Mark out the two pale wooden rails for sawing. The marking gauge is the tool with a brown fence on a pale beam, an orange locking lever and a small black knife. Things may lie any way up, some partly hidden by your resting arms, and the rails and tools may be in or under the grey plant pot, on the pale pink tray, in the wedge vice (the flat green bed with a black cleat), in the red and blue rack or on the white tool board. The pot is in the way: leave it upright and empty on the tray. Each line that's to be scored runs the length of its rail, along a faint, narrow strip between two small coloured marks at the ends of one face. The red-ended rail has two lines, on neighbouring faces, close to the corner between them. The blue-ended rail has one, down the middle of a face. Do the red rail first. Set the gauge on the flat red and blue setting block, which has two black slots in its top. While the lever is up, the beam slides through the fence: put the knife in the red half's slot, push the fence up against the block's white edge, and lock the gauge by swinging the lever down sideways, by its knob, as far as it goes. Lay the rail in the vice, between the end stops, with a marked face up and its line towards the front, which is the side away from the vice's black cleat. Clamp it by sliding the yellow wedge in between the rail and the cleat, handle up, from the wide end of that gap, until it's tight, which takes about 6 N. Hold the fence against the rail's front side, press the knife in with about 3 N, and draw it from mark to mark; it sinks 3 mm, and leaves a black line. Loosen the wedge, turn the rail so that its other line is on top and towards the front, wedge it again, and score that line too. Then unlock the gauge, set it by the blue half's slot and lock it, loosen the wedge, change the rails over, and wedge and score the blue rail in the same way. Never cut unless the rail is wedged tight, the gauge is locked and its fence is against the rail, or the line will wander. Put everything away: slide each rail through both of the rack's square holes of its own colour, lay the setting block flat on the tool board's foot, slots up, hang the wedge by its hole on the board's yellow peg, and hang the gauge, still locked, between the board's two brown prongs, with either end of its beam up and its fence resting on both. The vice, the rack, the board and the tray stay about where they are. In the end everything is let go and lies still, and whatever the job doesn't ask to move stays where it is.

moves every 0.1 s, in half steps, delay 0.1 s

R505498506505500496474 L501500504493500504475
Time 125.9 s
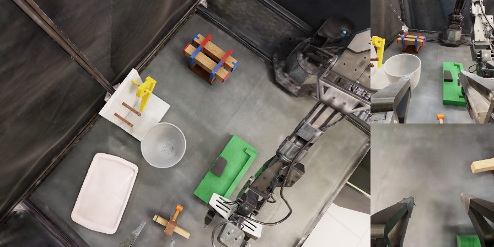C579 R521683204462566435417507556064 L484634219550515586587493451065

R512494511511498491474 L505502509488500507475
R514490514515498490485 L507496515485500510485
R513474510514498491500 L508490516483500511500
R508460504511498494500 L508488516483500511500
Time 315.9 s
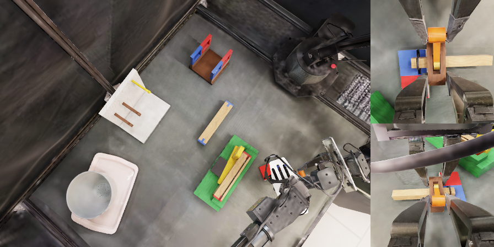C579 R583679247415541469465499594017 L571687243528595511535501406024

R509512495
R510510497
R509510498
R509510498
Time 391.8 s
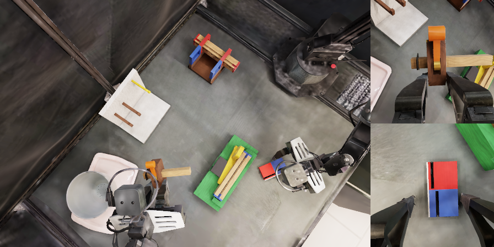C579 R571690250460590482462501592062 L483647244514571569596474508024

R495504512503502500493
R495502509
R497502505
R498502504
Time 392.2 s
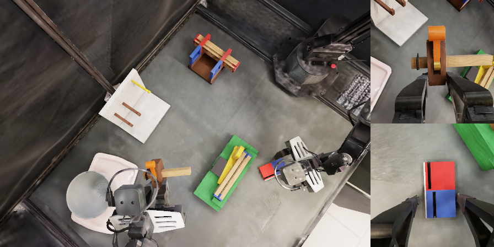C579 R571690251460590483463501593054 L483647244514571569596474508024

R500500503500500500460
R498500501500500500460
R498500501500500500460
R498500501500500500460
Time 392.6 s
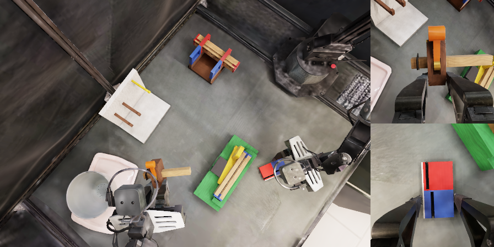C579 R571690251460590484463500593044 L483647244514571569596474508024

R500500500500500500460
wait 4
R500470500
R500440500
R497410500497504500490
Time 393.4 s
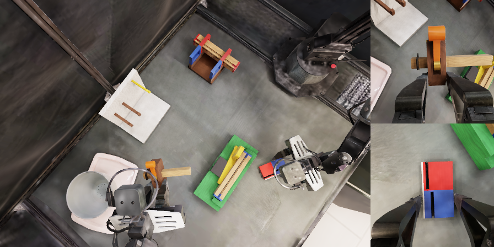C579 R571689253460590485463499593044 L483647244514571569596474508024

R495394491493506501490
R478380495493514501490
R463372502494522502490
R437380515494528502490
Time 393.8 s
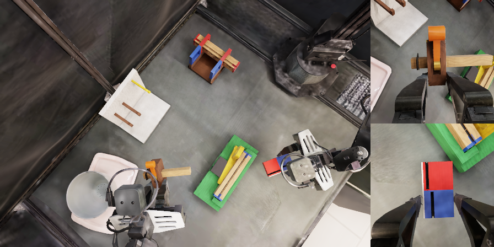C579 R568674255459590488468498595044 L483647244514571569596474508024

R421392523493530504490
R417418524493528504490
R421436523493524504490
R428448520494520502490
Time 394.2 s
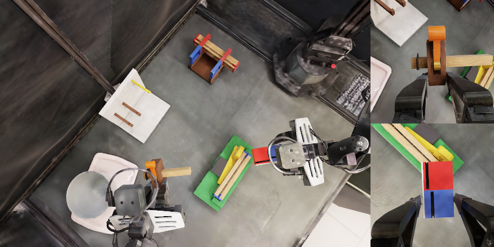C579 R556660262457590496485497599044 L483647244514571569596474508024

R451460506494512502490
R448466506493512504490
R439468511493512504490
R424464518493516504490
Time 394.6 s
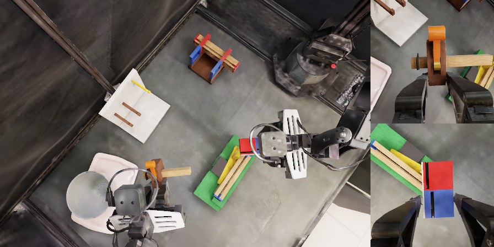C579 R546656266457590501495497600044 L483647244514571569596474508024

R442468508494512505490
R444476507494512505490
R436480511494512505490
R420482519495516504490
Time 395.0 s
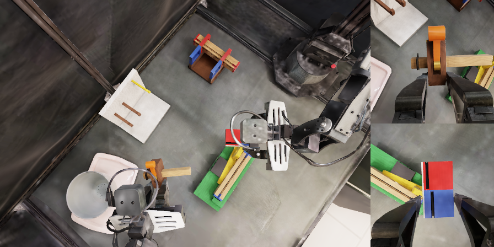C579 R537654271456590504504498600044 L483647244514571569596474508024

R439484511495512504490
R441488510497512505490
R434490510497512505490
R420492519497514505490
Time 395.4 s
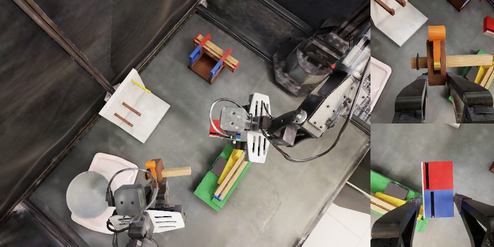C579 R527654276457590508513498599044 L483647244514571569596474508024

R436488513495510507490
R438492509495510507490
R431496510495512507490
R419500517497514505490
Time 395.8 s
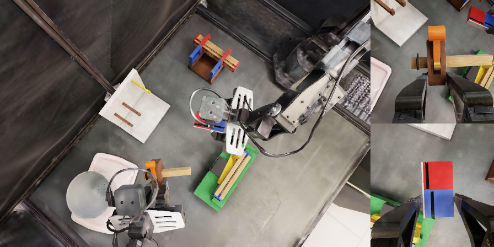C579 R517656281457590512522498598044 L483647244514571569596474508024

R436494513497510505490
R438498512496510508490
R432502512496512508490
R420508516496514508490
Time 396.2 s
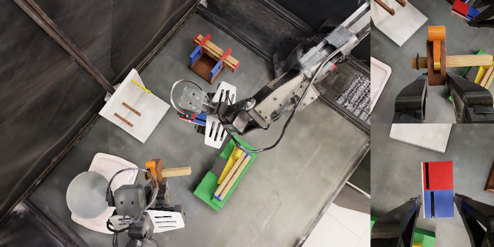C579 R508659286458590515530498595044 L483647244514571569596474508024

R438500512496512508490
R438504512496512508490
R434512510496514508490
R423520514496516508490
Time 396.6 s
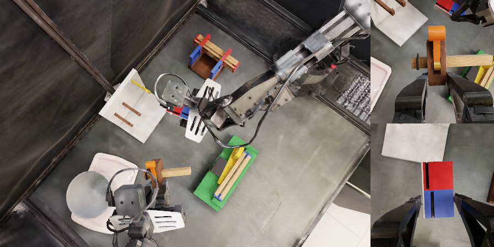C579 R498664291459589519538498592044 L483647244514571569596474508024

R439506514496512508490
R442512511496510508490
R439522508496512508490
R437530508496514508490
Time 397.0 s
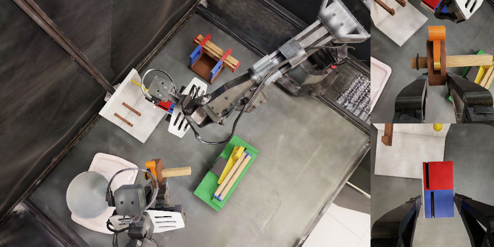C579 R490670295461589523546498589044 L483647244514571569596474508024

R449516508496510508490
R457512504496508508490
R462512498496506508490
R465512495498506507490
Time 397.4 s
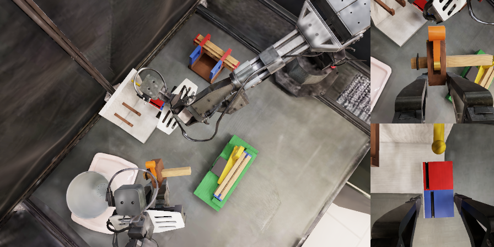C579 R485677298462589525552498585044 L483647244514571569596474508024

R468506495496504508490
R471502496496504508490
R472496494498502510490
R474494493498502510490
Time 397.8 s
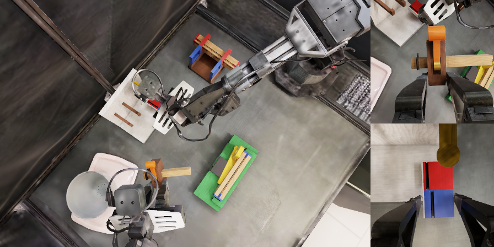C579 R482683299463589527555498584044 L483647244514571569596474508024

R475492492496502508490
R472492492496502508490
R474492493498502507490
R475486492496502508490
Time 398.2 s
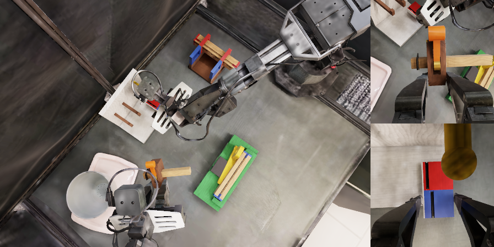C579 R481685300463589527556498583044 L483647244514571569596474508024

R478482489496502508490
R478476489496500508490
R481478490498500507490
R481478490498498507490
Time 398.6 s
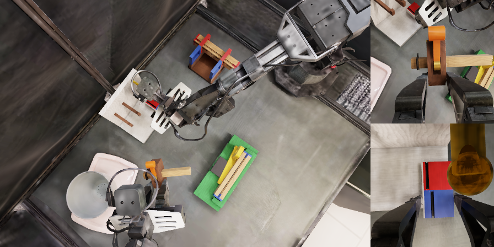C579 R481686300464589528557498582044 L483647244514571569596474508024

R481478490498498507490
R485480491498500507490
R491486495
R496492495
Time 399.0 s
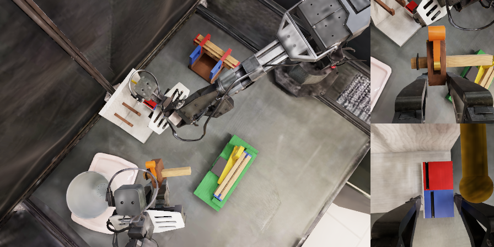C579 R479684300462588527557499582044 L483647244514571569596474508024

R496492495
R499494496
R500494497
R500496497
R500496500
R500496500
hold
R500496497
hold
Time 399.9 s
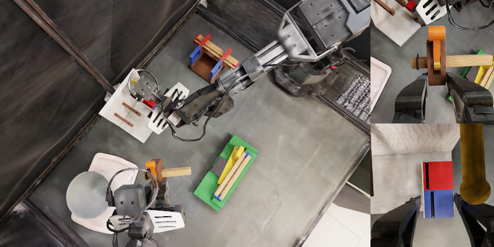C579 R478684299461588527557500582044 L483647244514571569596474508024

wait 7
R497508500
R493512501499498498490
R488516502
R491518502
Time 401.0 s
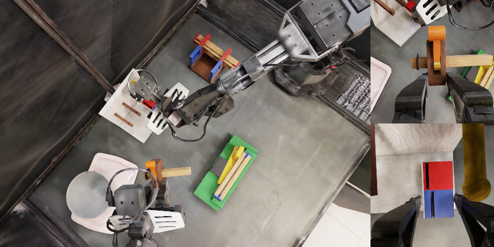C579 R478683299460588526557502582044 L483647244514571569596474508024

R494522508
R493526511
R493528514
R491528515
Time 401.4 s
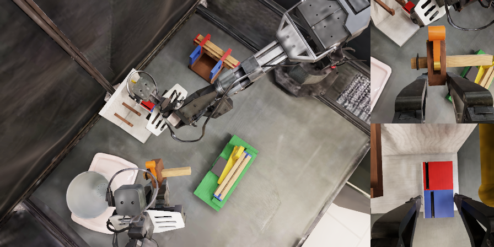C579 R477684298459588525556502583044 L483647244514571569596474508024

R493522514
R495520512
R498516510
R499518511
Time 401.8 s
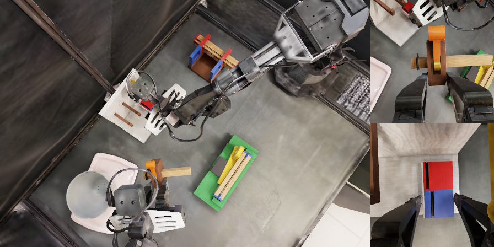C579 R476685298460588525557503582044 L483647244514571569596474508024

R499518511502498496515
R499518508502498496515
R499514508503500497513
R502512506
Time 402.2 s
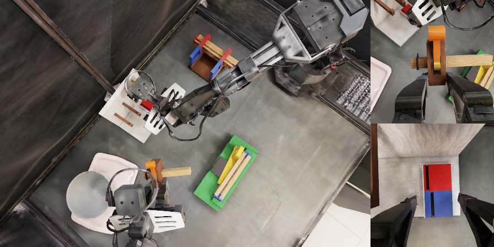C579 R475686299460588525556502583057 L483647244514571569596474508024

R503510503
R504506502
R503504500
hold
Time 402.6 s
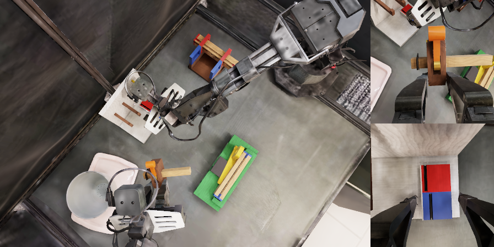C579 R476687300460588526556501583057 L483647244514571569596474508024

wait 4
R520480486
R541462474
R537462475
R536448471488506502500
R535436477478514502500
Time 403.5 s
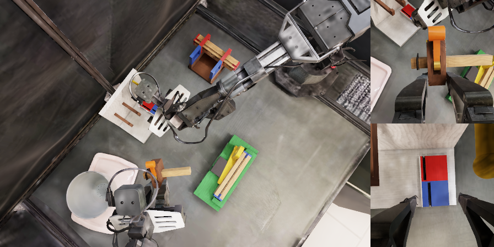C579 R480683297461588526557501582057 L483647244514571569596474508024

R530438483478514502500
R521432488477516501500 L496498514505488496490
R518426490474518500500 L490496526508476494490
R511424494476518502500 L490494532509476495490
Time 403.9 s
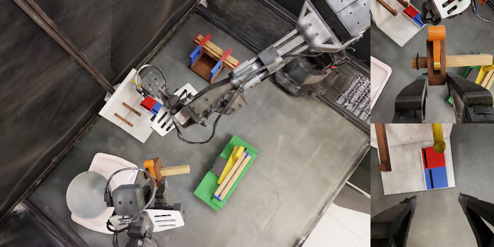C579 R484673294463591518564511576057 L482647246511570571595472512024

R501414494475518505500 L493490532510478497490
R496408495474518503500 L490490532510474497490
R496410495475516505500 L490488529512476498490
R496410498474518503500 L492488528512476498490
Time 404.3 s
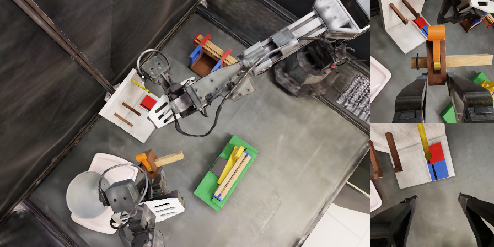C579 R485661293465593509573521565057 L480646251502565576590467527024

R493406498473518504500 L492490528512474498490
R493412498475516505500 L492490528512474498490
R489410499474518506500 L490490526512474498490
R489408496471520506500 L489490527510472497490
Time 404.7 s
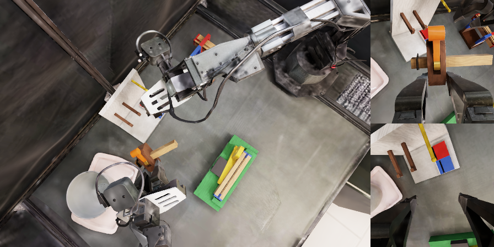C579 R485648292465594499579530554057 L479645255491561579584462539024

R489414499475518505500 L491488523510474497490
R487414500473518504487 L487488526510472497490
R486410499470520504487 L489486527513468497490
R487426500475518505492 L491488523510474500490
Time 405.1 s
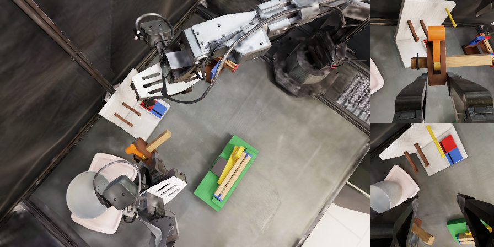C579 R483635292463592489584538538049 L477644259479557580574456551024

R483428498473518504500 L491488523512472498490
R481430492468520505500 L487486529513466494490
R485446494475516505500 L488488520510476497490
R481468495477518503500 L489486522510474497490
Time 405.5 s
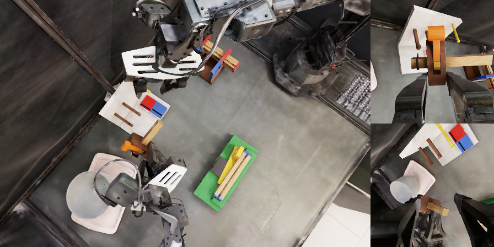C579 R480624291460589479587544521045 L476643264467553578562450560024

R476480486470520504500 L489484527512466496490
R481488490477514503500 L484484534515460496490
R487494497488506502500 L486484530515464496490
R496500498 L488486523510472497490
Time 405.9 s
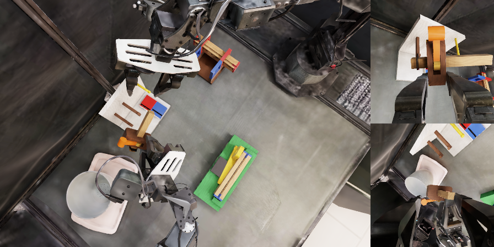C579 R477621290456585472588547506045 L474642268454549574547443568024

L488484520509478498490
L487486519509482498490
L485486517507484496490
L484486515506484498490
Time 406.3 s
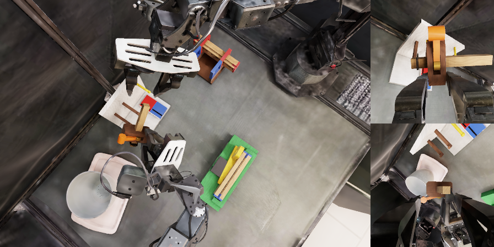C579 R477620290456585471588547505045 L474642272447547570538439570024

L480486516506482498490
L481486515507482499490
L482488510506486501490
L484488503503492500490
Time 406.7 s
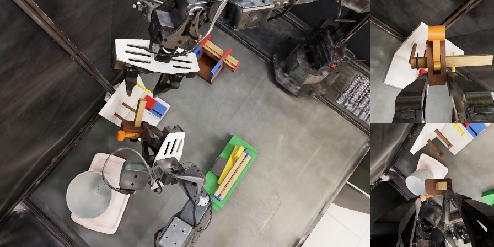C579 R477621290456585471588547505045 L473641275442546567531437571024

L487488500
L487488500
L486488501
L486488501
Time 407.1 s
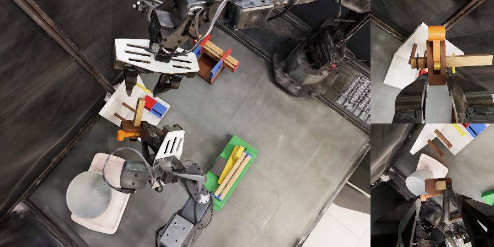C579 R477621290456585471588547505045 L473641275441547566530437571024

L490488500
L492490499
L497490500
L497492500
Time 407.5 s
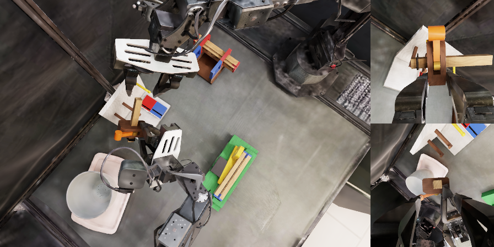C579 R477621290456585471588547505045 L471641275440546565529437572024

L499494498
L500494500
hold
hold
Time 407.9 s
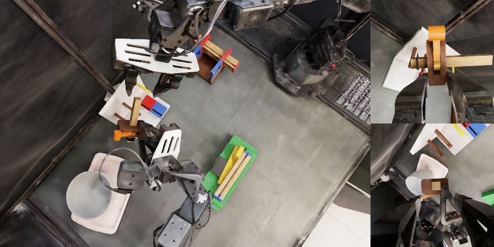C579 R477621290456585471588547505045 L471640275440546566529436571024

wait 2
R492512494
R486526489502500499500
R483532485
R489526483
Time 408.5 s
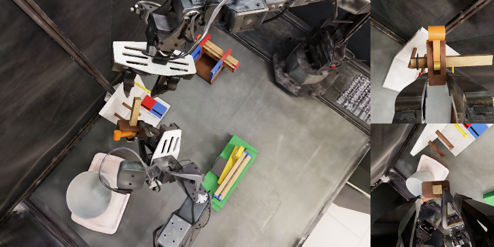C579 R475623290456585471588547504045 L471640275440546566529436571024

R493522482
R496518483
R496518485
R496520485
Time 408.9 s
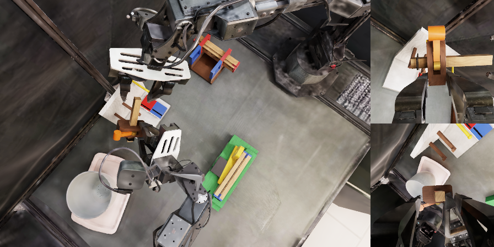C579 R472626288456585471588547504045 L471640275440546566529436571024

R497522487
R497520484
R500516487
R504510486
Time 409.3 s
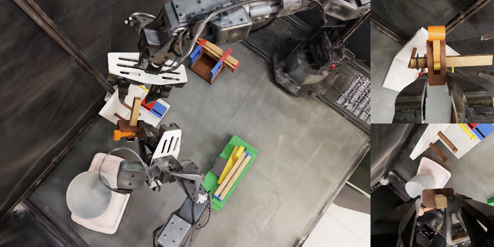C579 R471629288456585472588547504045 L471640275440546566529436571024

R507506489
R505506491502498499478
R505504491502498499478
R505504491502498499488
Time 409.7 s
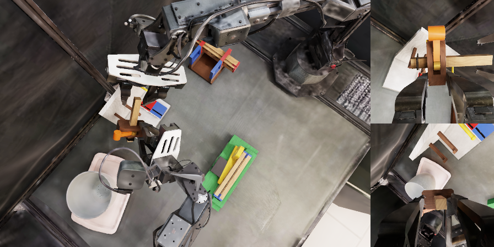C579 R471630287456585472588547505030 L471640275440546566529436571024

R504502492
R502500496
hold
hold
